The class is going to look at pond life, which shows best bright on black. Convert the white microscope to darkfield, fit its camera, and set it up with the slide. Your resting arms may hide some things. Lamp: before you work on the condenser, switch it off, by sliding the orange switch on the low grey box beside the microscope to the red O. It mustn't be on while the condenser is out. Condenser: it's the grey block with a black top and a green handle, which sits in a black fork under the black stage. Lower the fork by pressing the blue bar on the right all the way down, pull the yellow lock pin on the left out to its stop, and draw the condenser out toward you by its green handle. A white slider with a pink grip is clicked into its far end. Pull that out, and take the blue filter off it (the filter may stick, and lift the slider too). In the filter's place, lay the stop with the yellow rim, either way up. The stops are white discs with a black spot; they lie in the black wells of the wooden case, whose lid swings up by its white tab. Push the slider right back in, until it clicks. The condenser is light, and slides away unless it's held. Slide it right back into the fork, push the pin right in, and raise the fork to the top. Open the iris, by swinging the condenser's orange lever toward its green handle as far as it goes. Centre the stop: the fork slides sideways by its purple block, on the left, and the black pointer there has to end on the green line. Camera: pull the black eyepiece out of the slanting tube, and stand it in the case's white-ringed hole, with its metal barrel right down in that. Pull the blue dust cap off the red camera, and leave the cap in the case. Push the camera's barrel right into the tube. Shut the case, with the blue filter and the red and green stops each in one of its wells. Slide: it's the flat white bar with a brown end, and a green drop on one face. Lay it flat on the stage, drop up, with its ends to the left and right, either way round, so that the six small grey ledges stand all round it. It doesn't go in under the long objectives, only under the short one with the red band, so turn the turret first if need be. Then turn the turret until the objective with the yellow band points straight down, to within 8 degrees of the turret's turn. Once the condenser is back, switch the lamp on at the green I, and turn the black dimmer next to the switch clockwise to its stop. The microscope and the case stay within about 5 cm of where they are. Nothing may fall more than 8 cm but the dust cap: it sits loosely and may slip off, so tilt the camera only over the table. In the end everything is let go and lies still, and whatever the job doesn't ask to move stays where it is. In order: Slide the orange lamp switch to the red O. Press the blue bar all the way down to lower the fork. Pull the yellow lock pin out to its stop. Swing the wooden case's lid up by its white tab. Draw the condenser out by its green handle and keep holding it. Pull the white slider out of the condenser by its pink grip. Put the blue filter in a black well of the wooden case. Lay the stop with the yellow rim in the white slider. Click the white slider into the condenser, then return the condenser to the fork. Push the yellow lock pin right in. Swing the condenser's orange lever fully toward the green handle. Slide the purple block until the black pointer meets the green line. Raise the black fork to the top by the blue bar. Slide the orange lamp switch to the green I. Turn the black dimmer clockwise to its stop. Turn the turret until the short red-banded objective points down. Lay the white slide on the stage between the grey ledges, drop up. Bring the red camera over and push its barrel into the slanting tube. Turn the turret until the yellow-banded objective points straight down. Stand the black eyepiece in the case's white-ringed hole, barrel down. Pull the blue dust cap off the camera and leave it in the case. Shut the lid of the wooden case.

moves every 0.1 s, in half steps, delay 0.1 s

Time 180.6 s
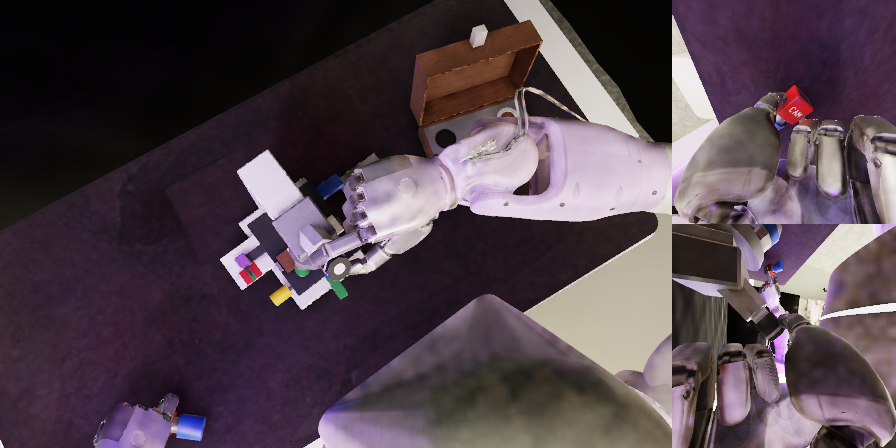C578 R498661273437566458577561481030e622651291 L425726217474597503513501599034e426599178

R513480485
R511484488
R509484487
R510482485
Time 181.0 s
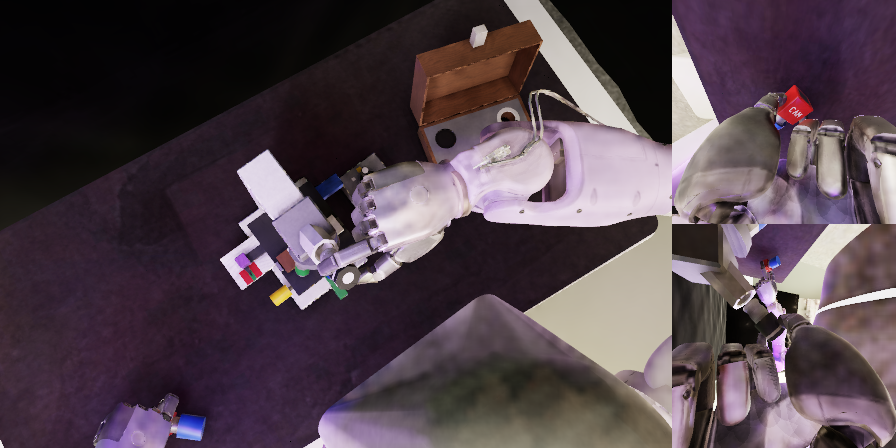C578 R500658270438566458577561481030e624649290 L425726217474597503513501599034e426599178

R512480486
R513480485
R513480485
R513480485
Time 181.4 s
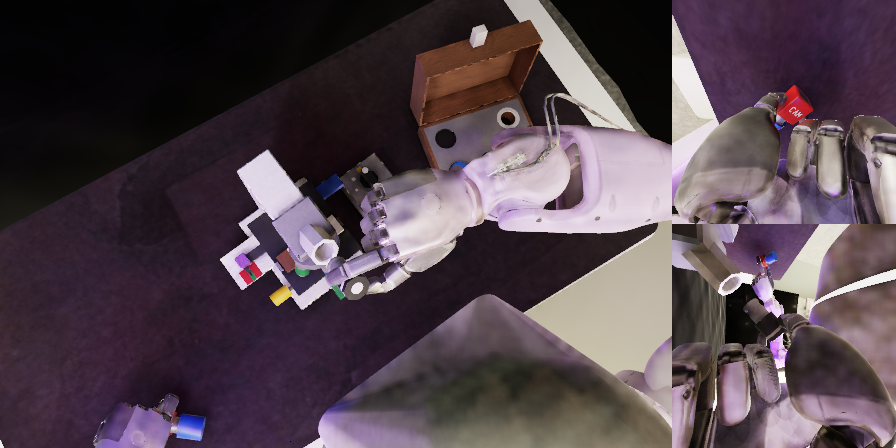C578 R503653267438566458577561481030e627647289 L425726217474597503513501599034e426599178

R512480484
R508484489
R505492496
hold
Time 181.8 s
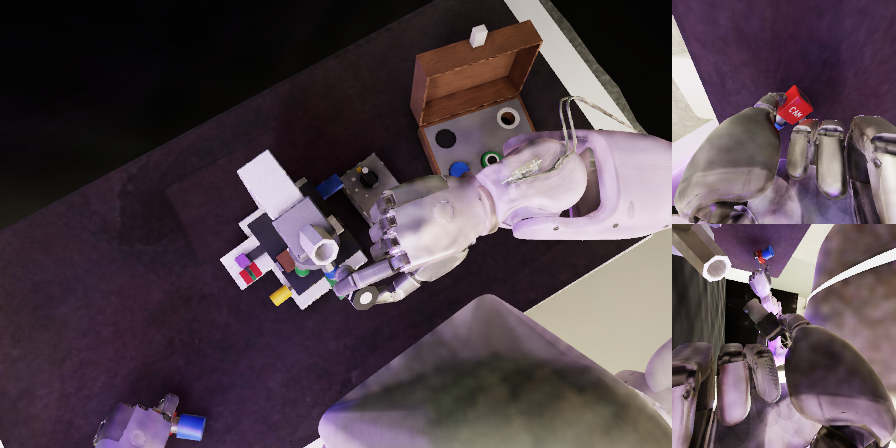C578 R505650264438566458577561481030e629645288 L425726217474597503513501599034e426599178

hold
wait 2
R500502503497502500490e501502498
R498504516487506501490e503504495
R498508538474512502490e509508491
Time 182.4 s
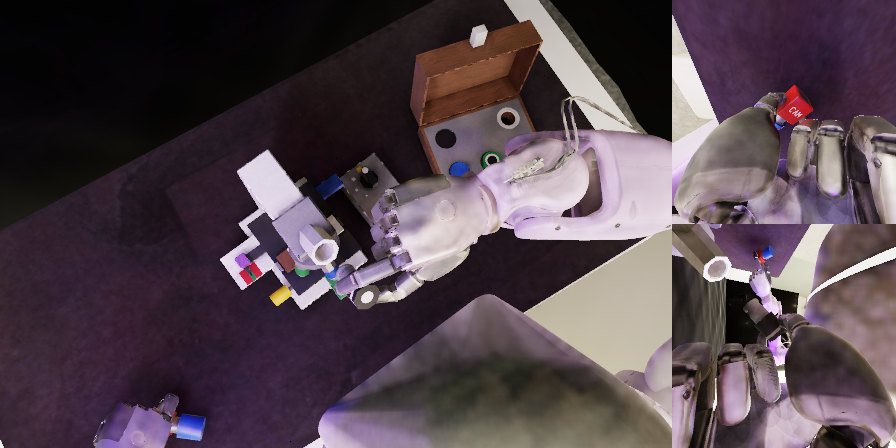C578 R505650265437565457577560479030e629645288 L425726217474597503513501599034e426599178

R501516562464518502490e512510486
R505528579456524503490e515510482
R513542600451532504490e521510478
R525558621446540504490e523508475
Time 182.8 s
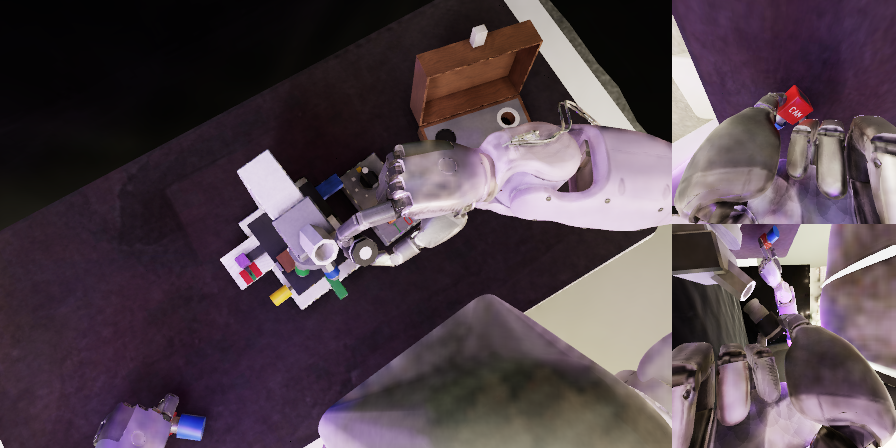C578 R505654279428550451570552451030e632647284 L425726217474597503513501599034e426599178

R541578636447548502490e524504473
R561598646451556500490e524500473
R587614647455560498490e524496473
R611626642460562494490e522492476
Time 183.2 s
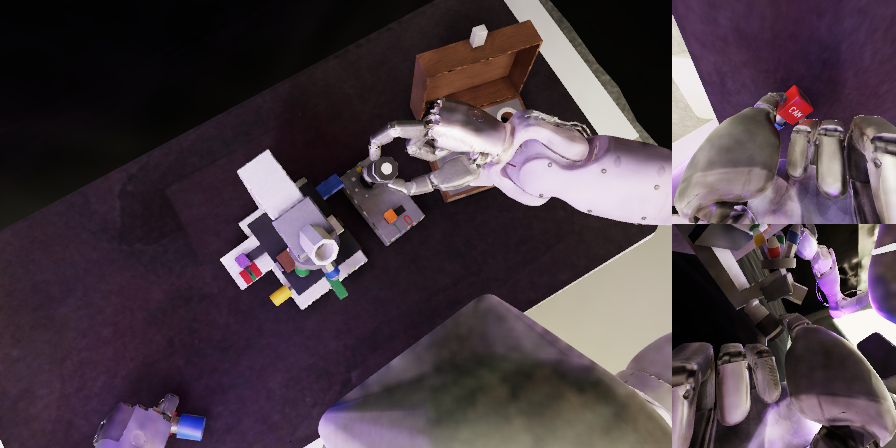C578 R516672309411532466542526413030e637648279 L425726217474597503513501599034e426599178

R630632631466564489490e519488479
R646630615474564484490e517486483
R657620596483558483490e514484488
R657604576487552481490e511486491
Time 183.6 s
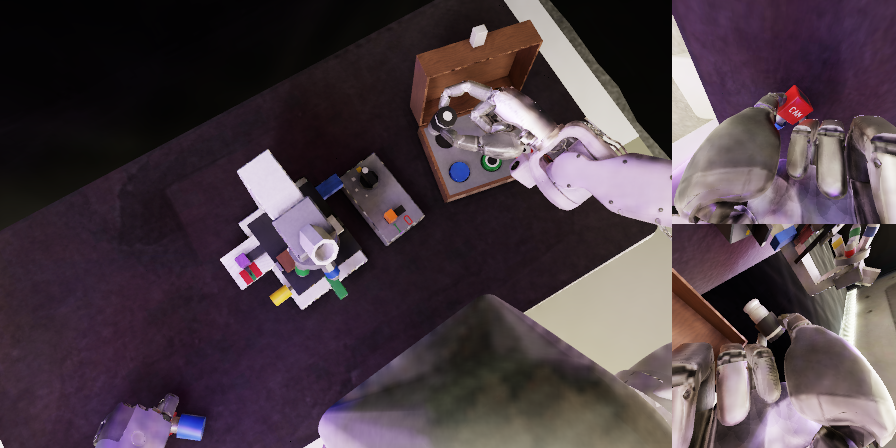C578 R545699336407535503497502400030e641645275 L425726217474597503513501599034e426599178

R645584558491546481490e507486493
R623566540494536484490e505490496
R591544527498526486490e504492498
R554524514499514492490e501496498
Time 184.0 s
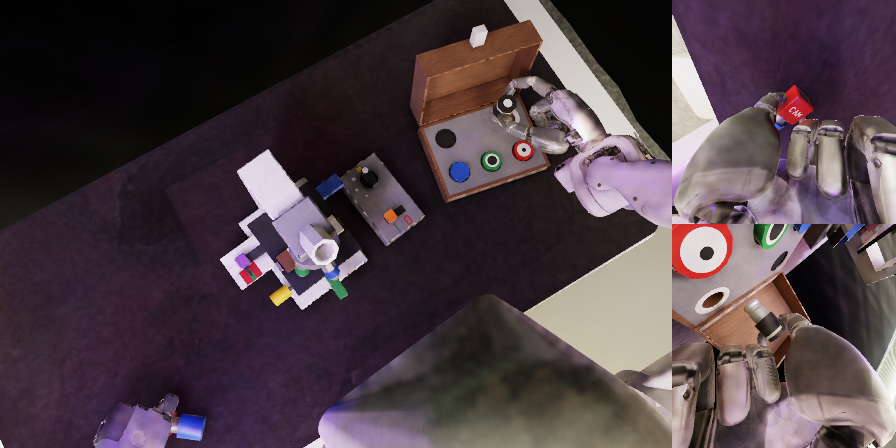C578 R573715348417547528467499406030e643643273 L425726217474597503513501599034e426599178

R521510505500506497490e501498498
R504502501
hold
hold
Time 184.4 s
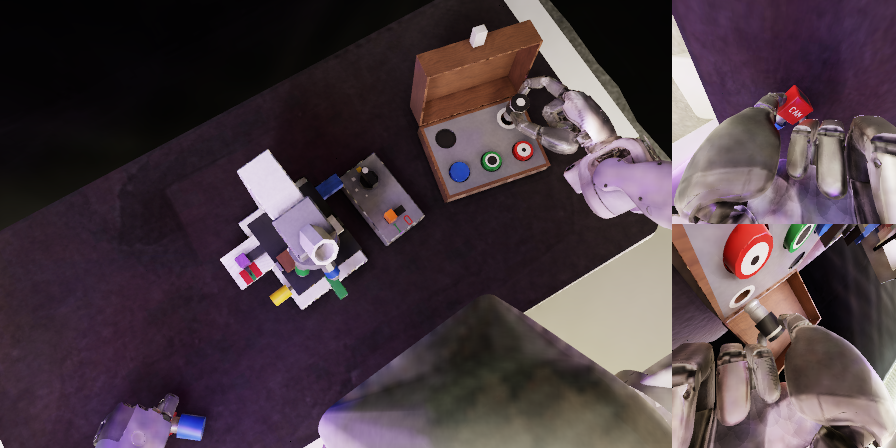C578 R578717349419550532463499407030e643643273 L425726217474597503513501599034e426599178

hold
R500506500
R500514500
R500512500
R500510500
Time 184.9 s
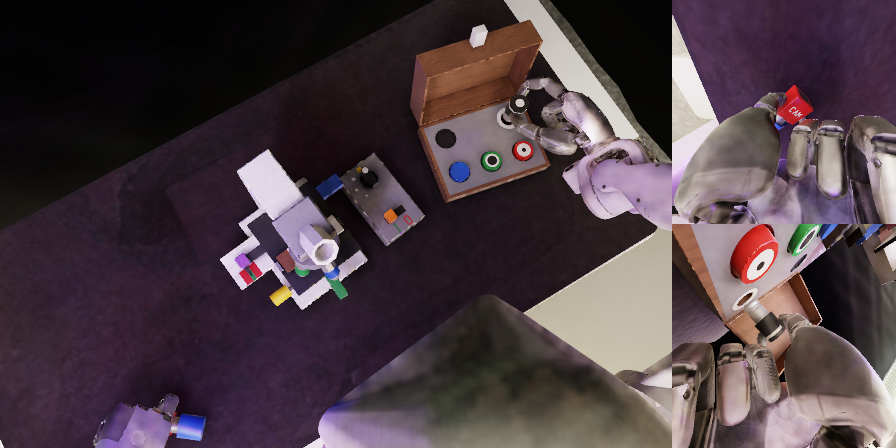C578 R578719349419549532462499407030e643644273 L425726217474597503513501599034e426599178

R500512500
R500512500
R500512500
R500512500
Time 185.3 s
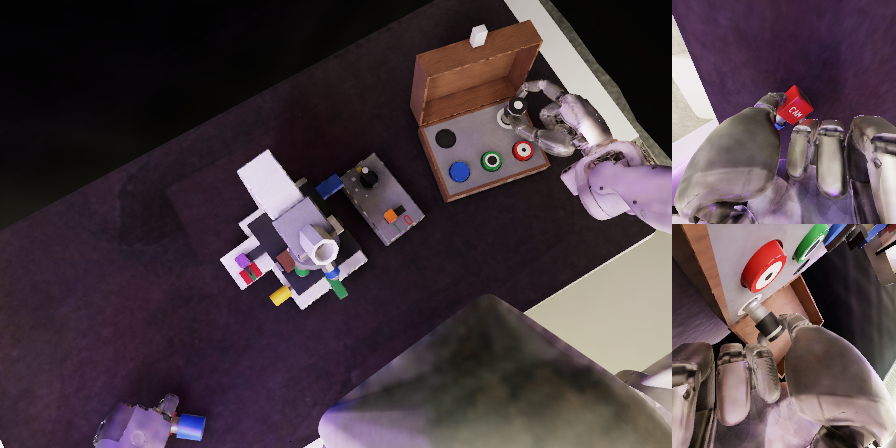C578 R578721349419549532462499407030e643647272 L425726217474597503513501599034e426599178

R500510500
R501512498
R501510498e503518485
R501510498e503520485
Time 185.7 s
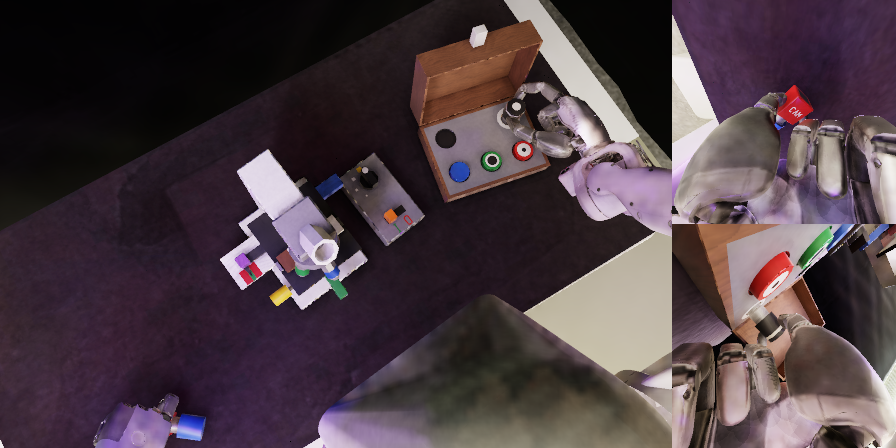C578 R577723350419549532463500407030e642649271 L425726217474597503513501599034e426599178

R501512498
R500510500
R500508500
R500506500
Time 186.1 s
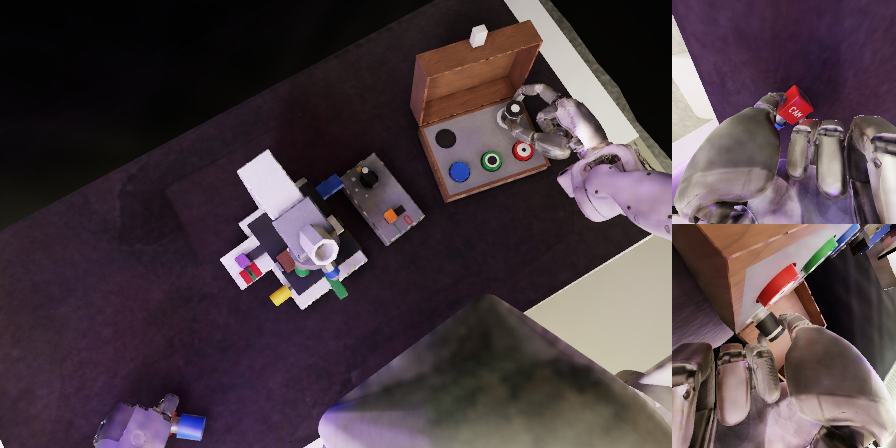C578 R578724349419549532462499407030e643652269 L425726217474597503513501599034e426599178

R501508498
R501510498
R500510500
R500508500e500518486
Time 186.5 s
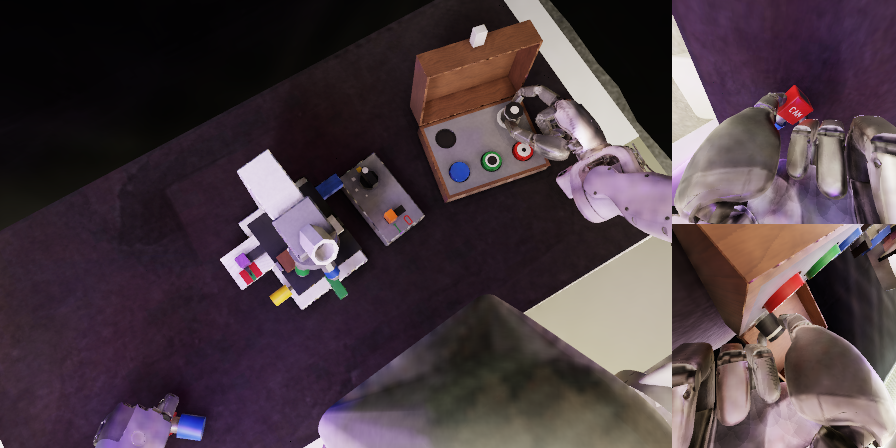C578 R578726349419549532462499407030e642654268 L425726217474597503513501599034e426599178

R500506500e502516484
R501504498
hold
hold
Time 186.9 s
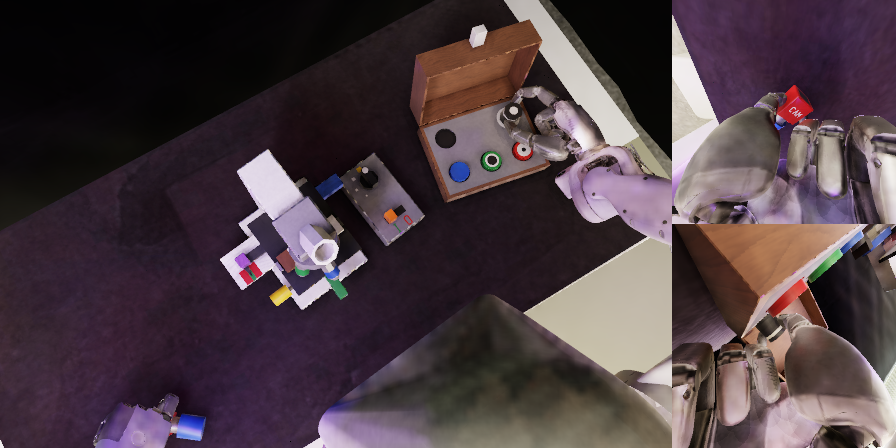C578 R578727349419549532462499407030e642656267 L425726217474597503513501599034e426599178

hold
L498500503502498501490e500502497
L498500513502492501490e499504494
L498502523503484500490e497508493
L498502530503478500490e495514489
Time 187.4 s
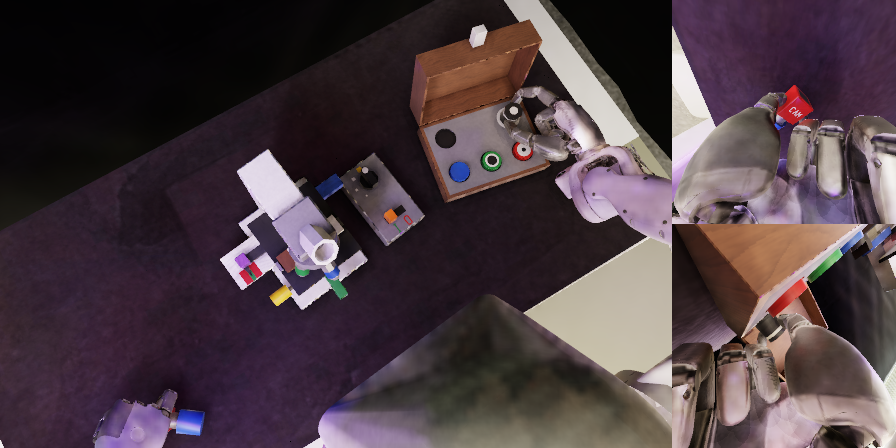C578 R578727349419549532462499407030e642656267 L424725219474596503509499600034e426600177

L496502537500470500490e495516487
L500500539500464497490e494520484
L505498538497462493490e494522481
L510496534494458491490e493524478
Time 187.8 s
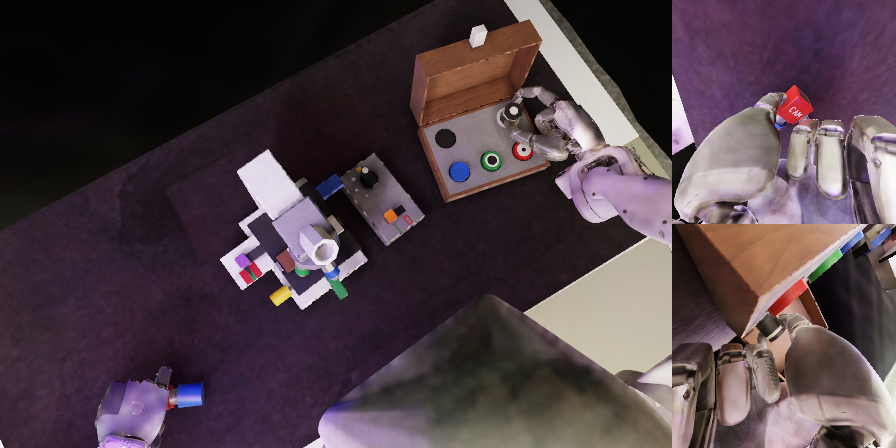C578 R578727349419549532462499407030e642656267 L424725227475597497486499599034e425603174

L516492529490456486490e496526475
L525486523488456482490e495526472
L536480518487458476490e496526470
L545474512484462471490e499526470
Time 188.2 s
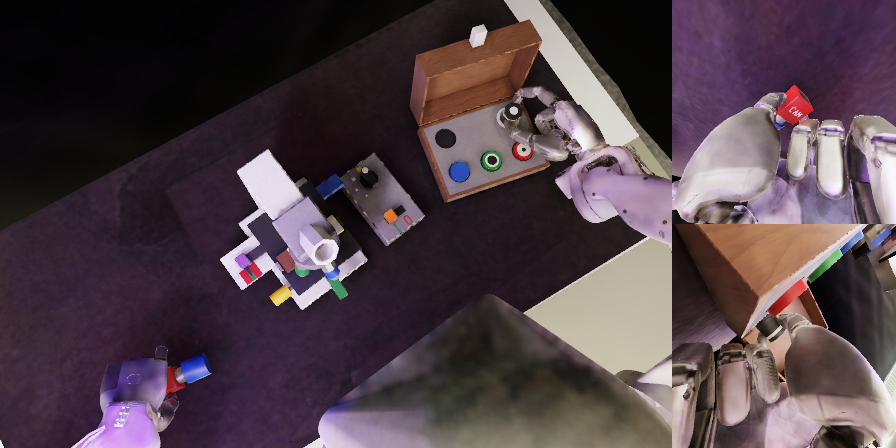C578 R578727349419549532462499407030e642656267 L430722234493598482452513587034e424609168

L554466506481466467490e499524470
L562458502483470466490e502522470
L566450500482476463490e503522468
L567442496483484461490e503520468
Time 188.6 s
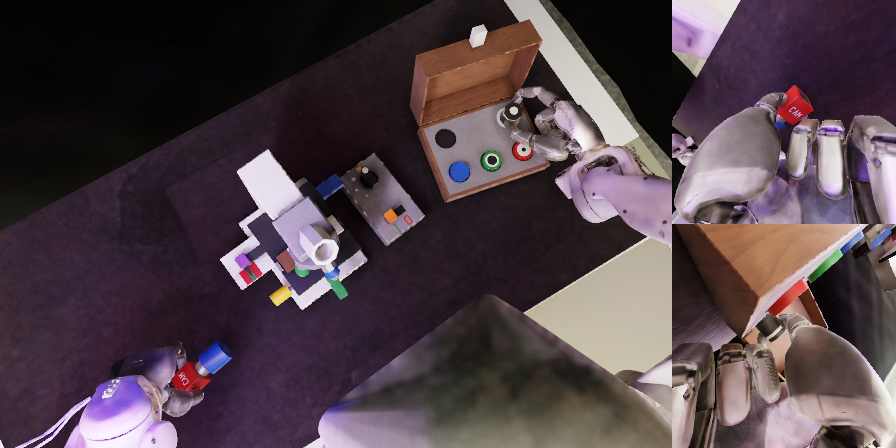C578 R578727349419549532462499407030e642656267 L441715234519594471441535573034e424613162

L565434492485490462490e506516467
L560430491487492464490e506514470
L556432490490496466490e507512473
L547434489492500470490e507510476
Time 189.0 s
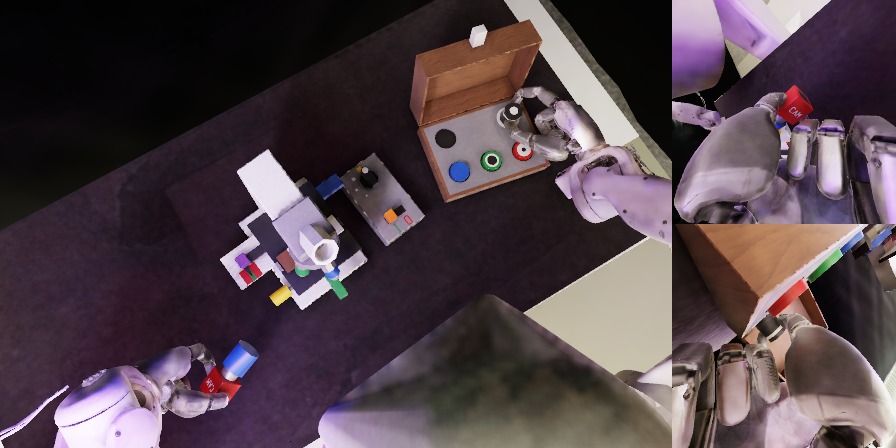C578 R578727349419549532462499407030e642656267 L454701233547581464449558563034e425617156

L538440488494502474490e506508477
L531450487497504480490e505506482
L521464491498504486490e505504486
L512480494499502492490e503504492
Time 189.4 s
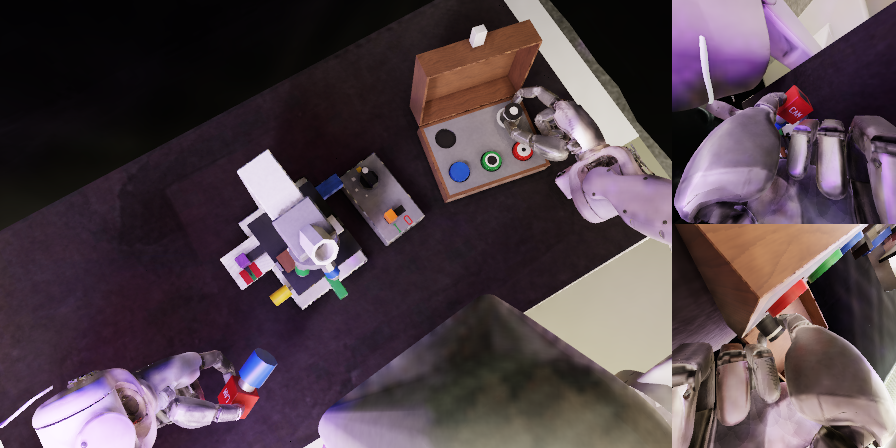C578 R578727349419549532462499407030e642656267 L462689231559570460461568562034e426618152

L504494498e501502496
hold
hold
hold
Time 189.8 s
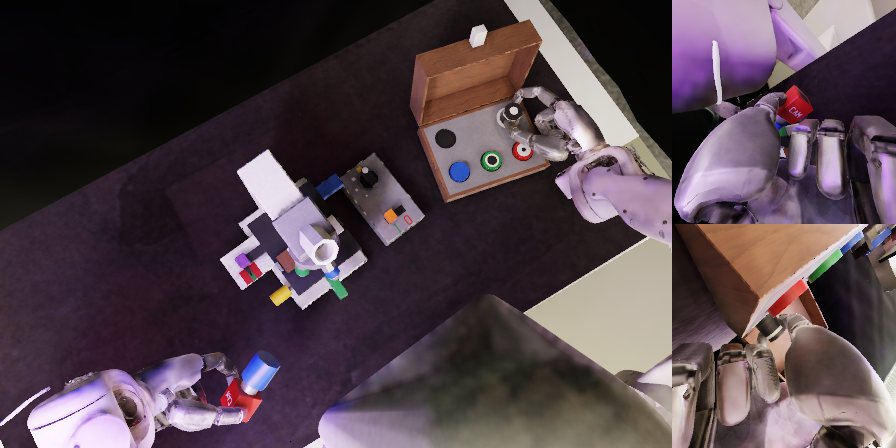C578 R578727349419549532462499407030e642656267 L463687230560568459463569562034e426619152

hold
L505496503500500497490e499500504
L520486514497502490490e492496521
L540474530495504479490e486494544
L559462544494506471490e481498565
L581450555492508463490e482504581
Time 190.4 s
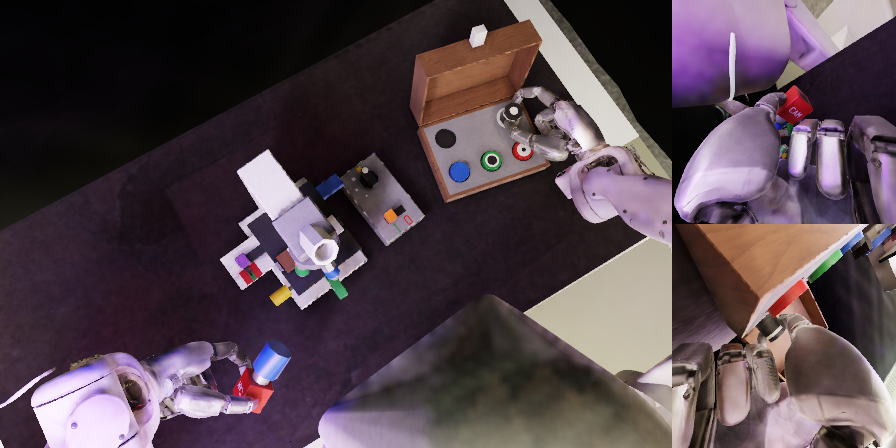C578 R578727349419549532462499407030e642656267 L471682236569558456475576560034e424619161

L598438562492510455490e484514592
L607426563492510448490e491524596
L609418560492510445490e498534594
L602414553494510447490e503540586
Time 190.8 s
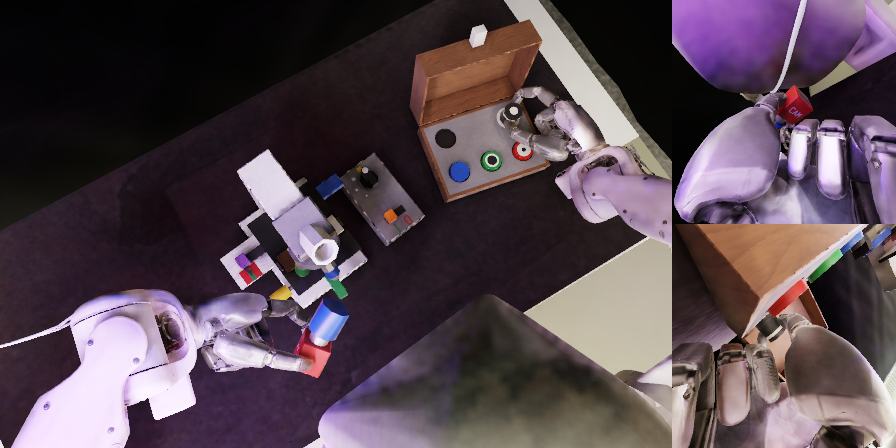C578 R578727349419549532462499407030e642656267 L493666250581526448509582556034e422623179

L584418540493510451490e508540572
L561432528494508459490e509532553
L535460517497504476490e507520532
L513484506499502492490e502508511
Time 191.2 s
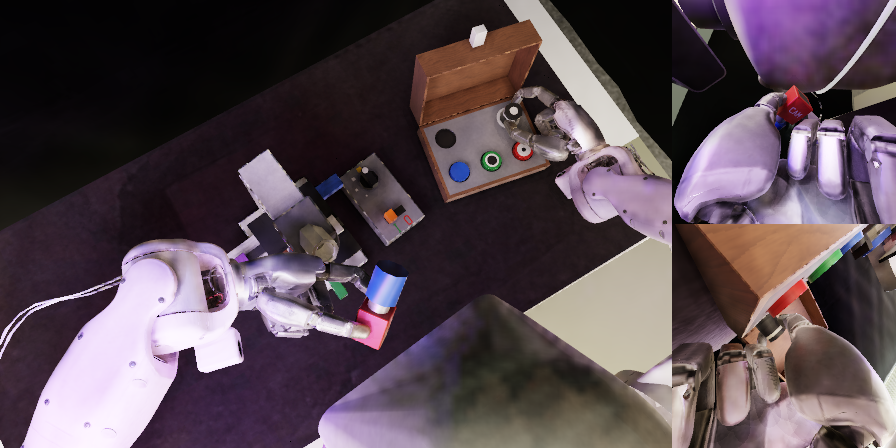C578 R578727349419549532462499407030e642656267 L506653256583502444533578552034e423629190

L503496502
hold
hold
hold
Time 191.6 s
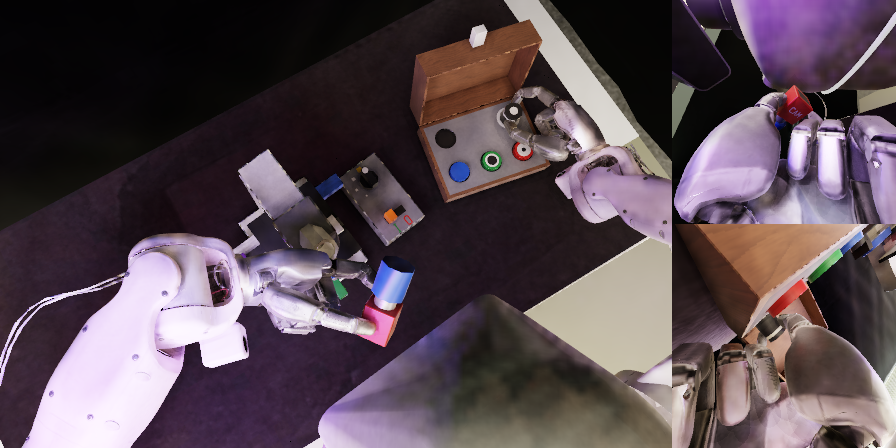C578 R578727349419549532462499407030e642656267 L507652256582500443535578552034e423629192

R500500500500502500525
R500500500500502500525
R500500500500500500517
hold
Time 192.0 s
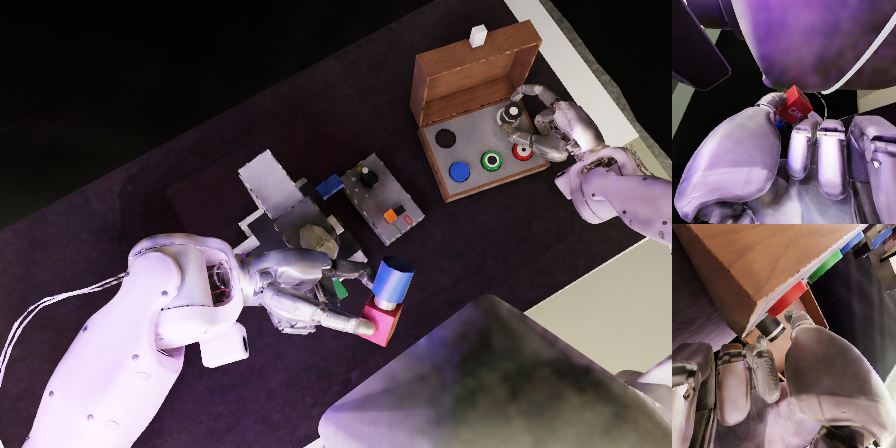C578 R578727349419549533462499408050e643656267 L507651257582500443535578552034e423629192

hold
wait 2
R506496499
R511494495
R511492495
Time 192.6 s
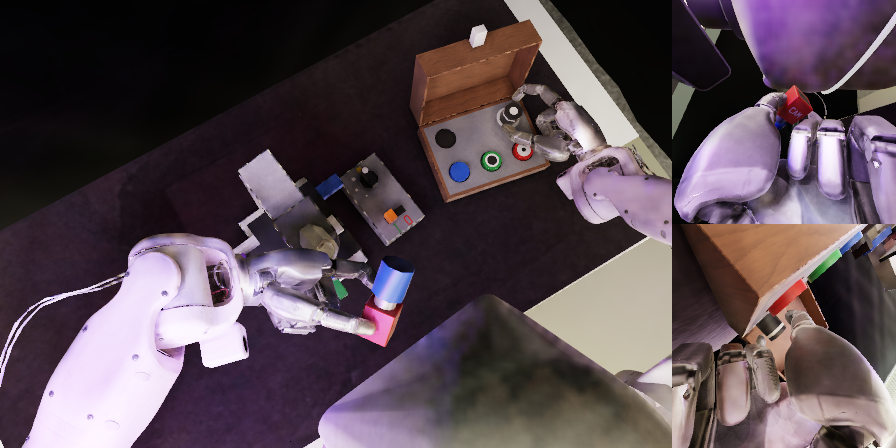C578 R579727349419550533462499408050e643655267 L507651257582500443535578552034e423629192

R510492497
R510494497
R507496497e505502489
R507486497e509492491
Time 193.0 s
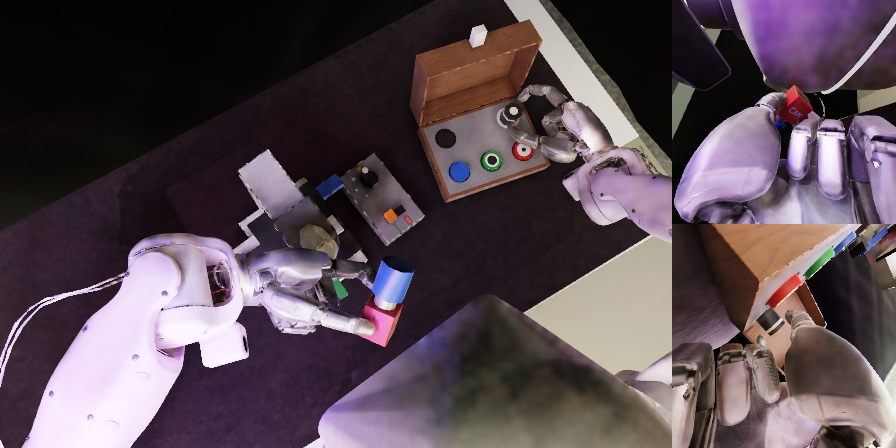C578 R581725348419549533462500407050e644651267 L507651257582500443535578552034e423629192

R509480494
R510474497
R507480497
R501492498
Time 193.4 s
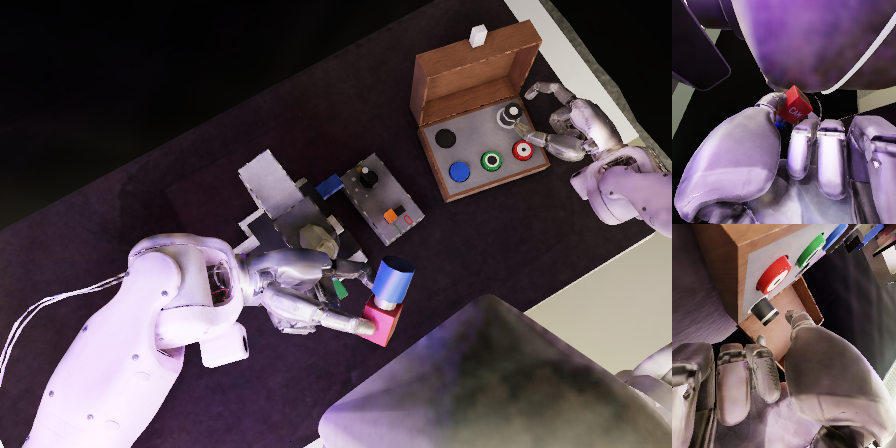C578 R582721348419549533462499408050e645648268 L507651257582500443535578552034e423629192

Re503504492
Re503506492
hold
hold
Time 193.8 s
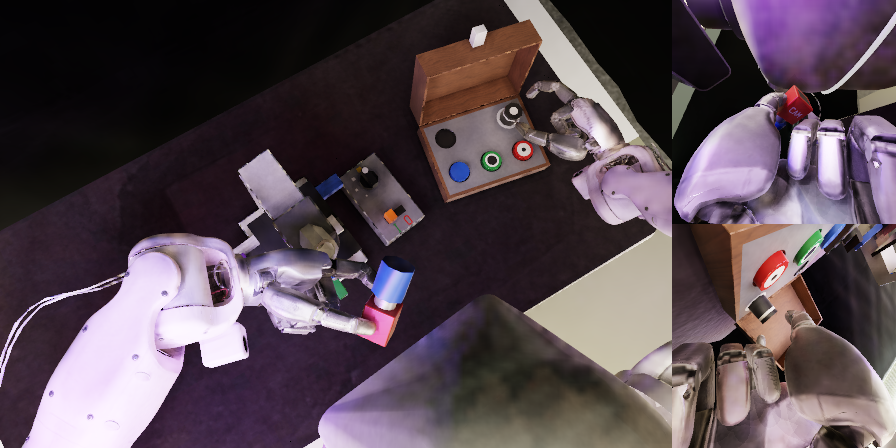C578 R582720347419550533462499407050e645647268 L507651257582500443535578552034e423629192

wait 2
R493496500498500503500e500500500
R469488495493494510500e499502502
R438476488490486518500e496506502
R408460477484480526500e495510504
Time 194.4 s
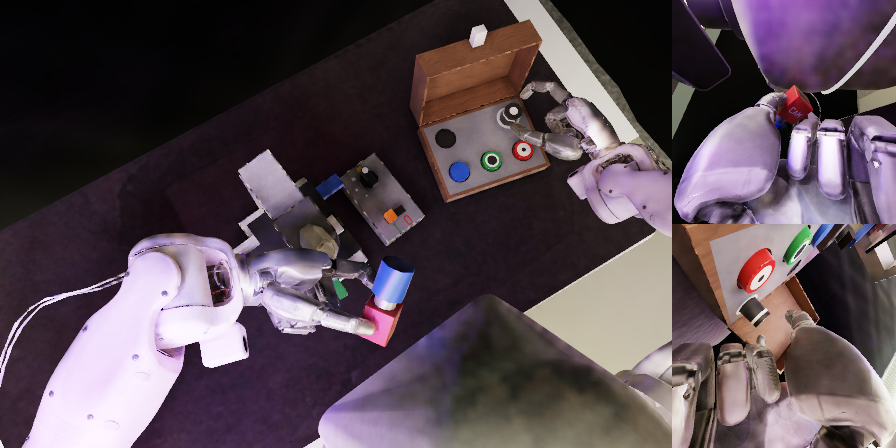C578 R577719346416546528466494406050e645647268 L507651257582500443535578552034e423629192

R387444467480474532500e494512505
R370424455480466535500e493514507
R362404439481458538500e489516509
R363386423481450538500e488516511
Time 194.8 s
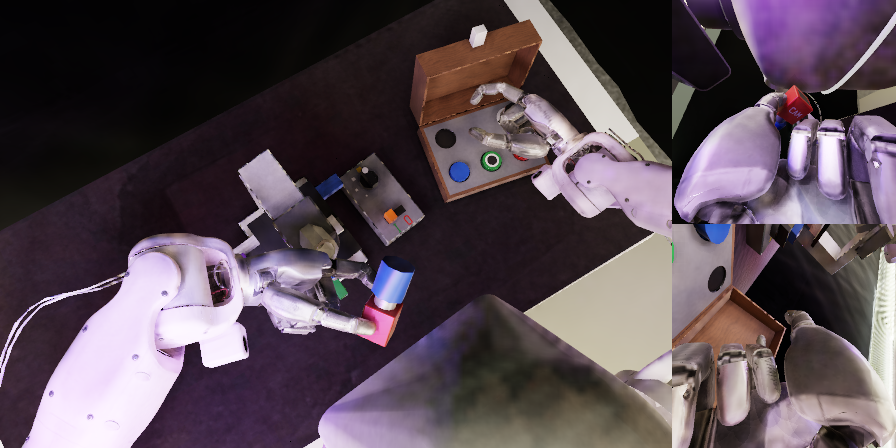C578 R548702336403523497496473404050e643650269 L507651257582500443535578552034e423629192

R370372406482444536500e485514514
R386364391486440534500e484514516
R407362378491436530500e483512517
R432366371496436527500e483510517
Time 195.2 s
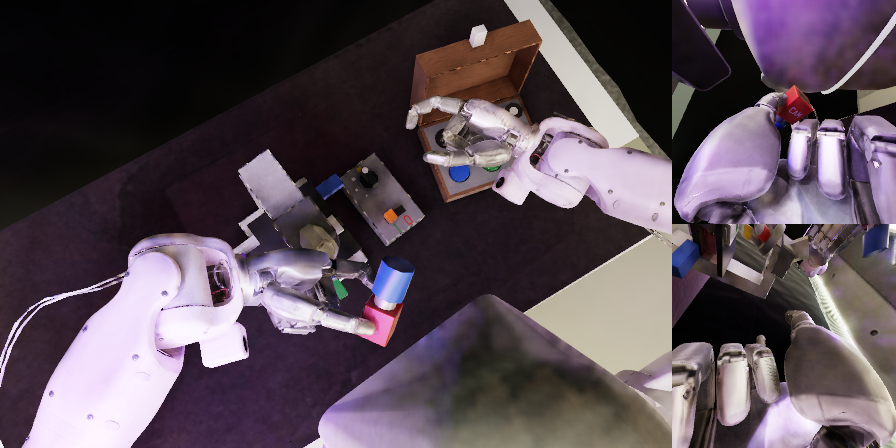C578 R524674313412496453546467417050e640653272 L507651257582500443535578552034e423629192

R456376371501438520500e486508517
R476392378503442517500e486506517
R492412389505450513500e487504515
R502434406506458509500e489504512
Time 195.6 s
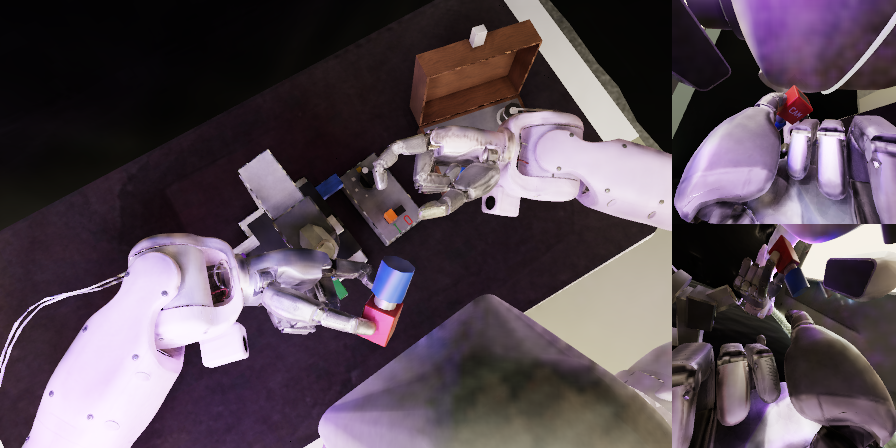C578 R518653289437488423577475441050e637654276 L507651257582500443535578552034e423629192

R507454431505468506500e490502510
R505474462505482503500e495500507
R502492487502494501500e499500502
hold
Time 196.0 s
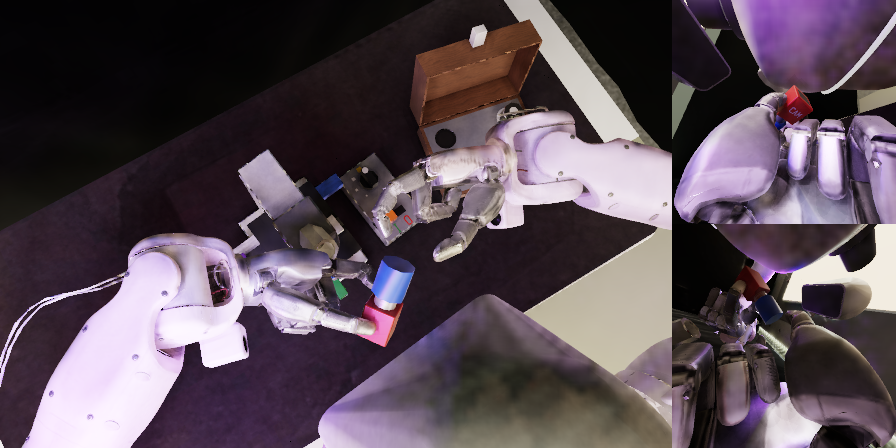C578 R519644277454488412588480457050e636655278 L507651257582500443535578552034e423629192

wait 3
R489496480503498500500e494508501
R470490445511494498500e482526505
R467486440513496499500e478530507
R482492470e488514504
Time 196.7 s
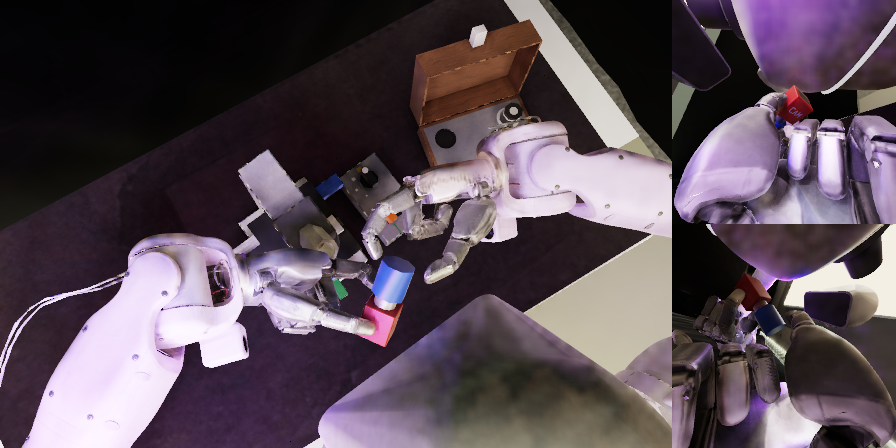C578 R515643270456493410589481458050e634657278 L507651257582500443535578552034e423629192

R496498495
hold
hold
hold
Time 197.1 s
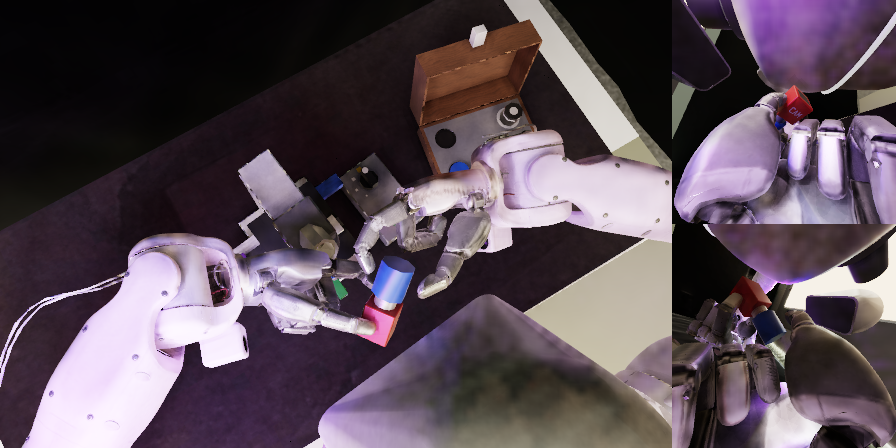C578 R514642267457494410589482458050e633658278 L507651257582500443535578552034e423629192

hold
R500500500500500500469
R500500500500500500469
R500500500500500500487
R500500500500500500490
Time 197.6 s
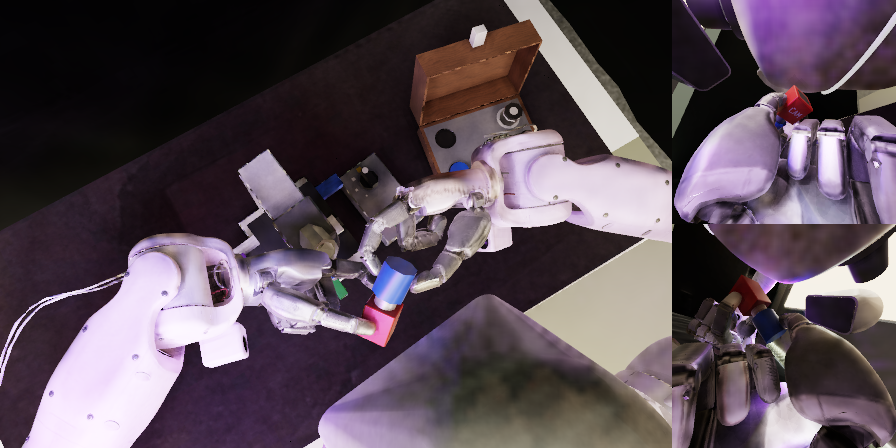C578 R514642267456494410589482458033e633658278 L507652256582500443535578552034e423629192

R500500500500500500490
R500500500500500500490
R502498504
R503494510
R504488515
R506484519
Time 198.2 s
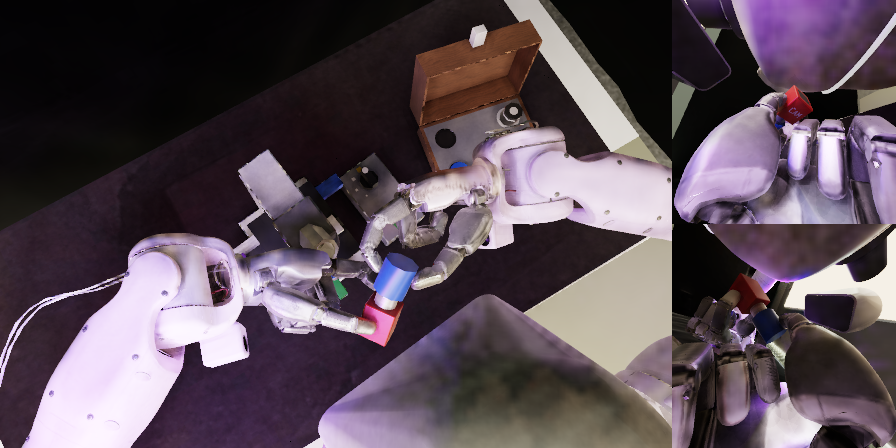C578 R515641269457494410589482458033e633658279 L507651257582500443535578552034e423629192

R507484522
R506490516
R503496507
hold
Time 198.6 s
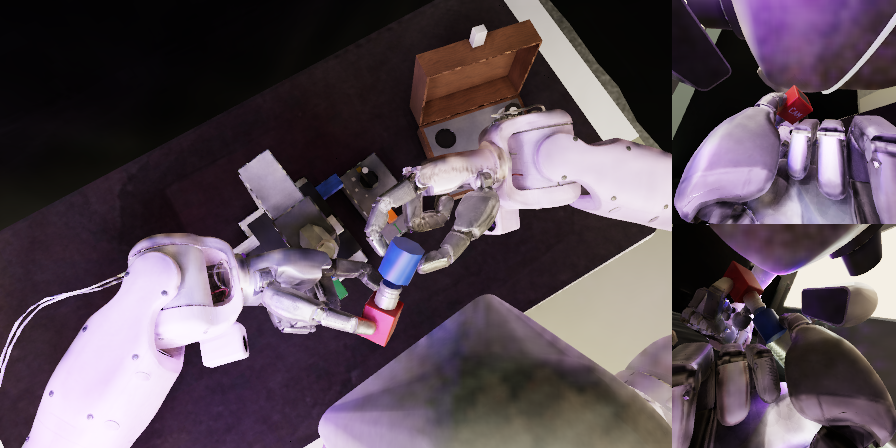C578 R516639272456494410589482458033e633657279 L507651257582500443536578552034e423629192

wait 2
R495510507501502496490e500502500
R485538528505514489490e502504497
R477576557511530481490e506504492
R476610586515542472490e509506487
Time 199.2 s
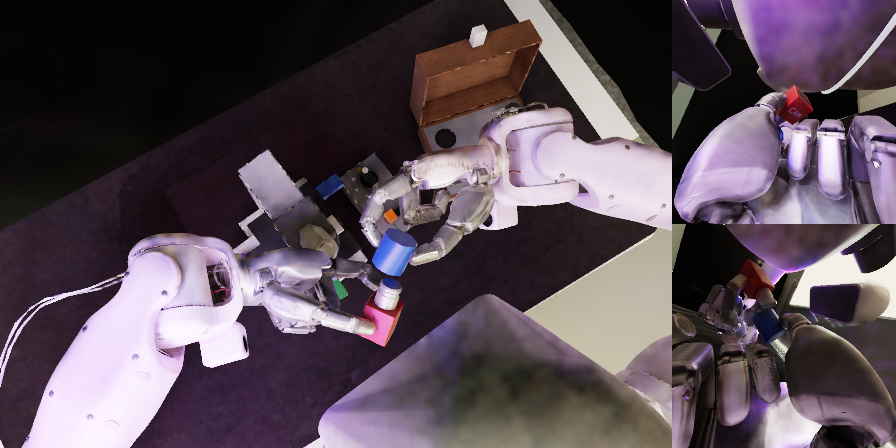C578 R513647279446501416582478447033e634657278 L507651257582500443535578552034e423629192

R484640609518552464490e510506485
R502660626523558460490e512506484
R528672634527560455490e511506481
R556672635528560454490e512506479
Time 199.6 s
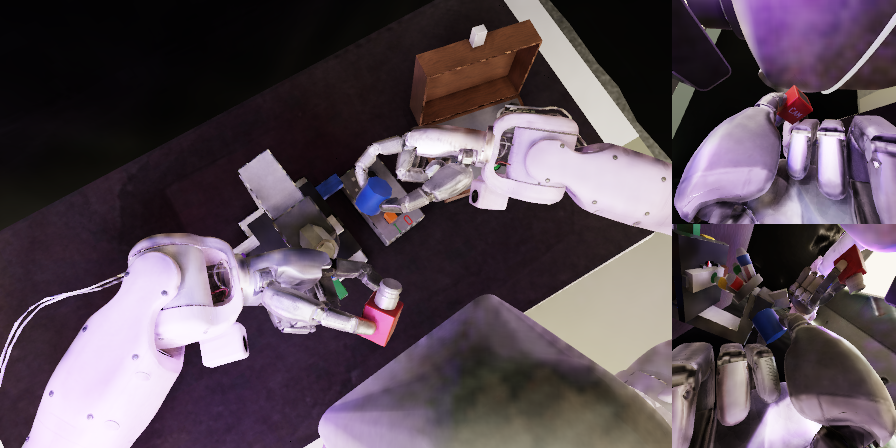C578 R512676301424529442550471419033e636658275 L507651257582500443535578552034e423629192

R583662629529558455490e515504479
R599646616530554457490e514502480
R607624598528548461490e513500482
R607598578526540467490e512500484
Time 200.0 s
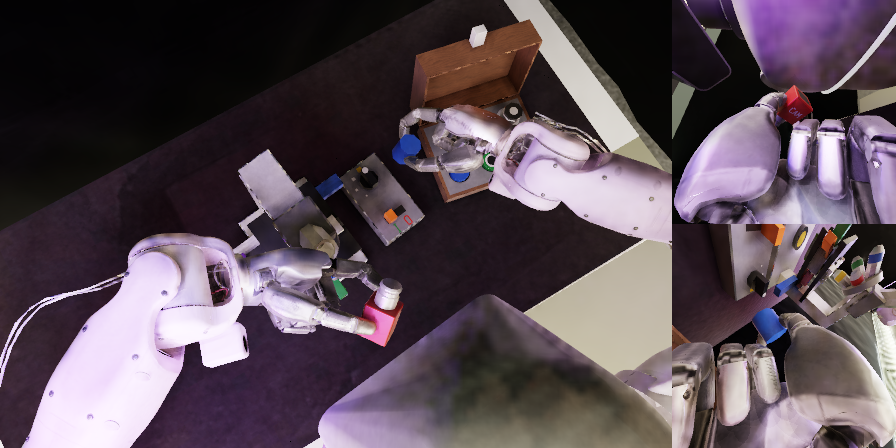C578 R530709328424563486503482402033e638659271 L507651257582500443535578552034e423629192

R595572557523530475490e510500485
R571548538518520481490e508500489
R542526520511512488490e505500493
R515510506503504495490e501500498
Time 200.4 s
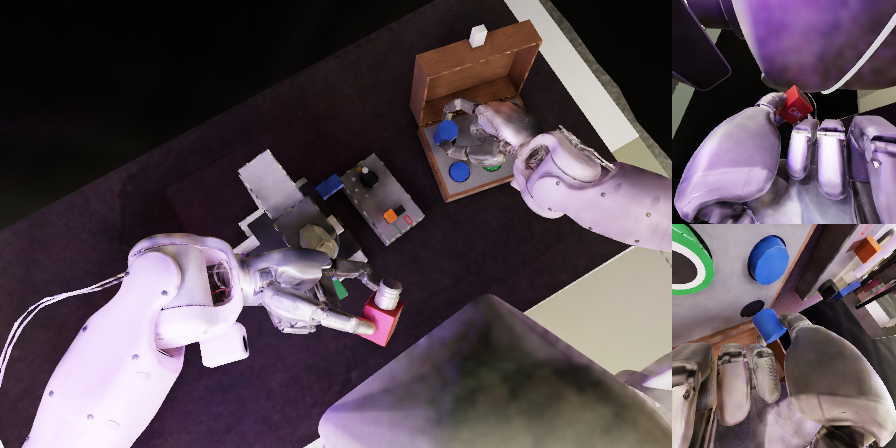C578 R547722339436576511482499402033e640659268 L507651257582500443535578552034e423629192

R503502502
hold
hold
hold
